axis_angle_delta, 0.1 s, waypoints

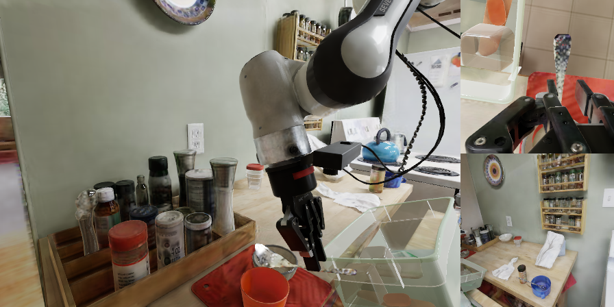R 205 449 69, -36 -6 -93, -17 99 1, 27. Camera 51 773 310, 74 -65 -19, -66 -75 1

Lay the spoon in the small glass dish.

position: 0.0 -0.1 0.3; rotation: -0.90 0.03 -0.44 0.3; gripper: 2.8
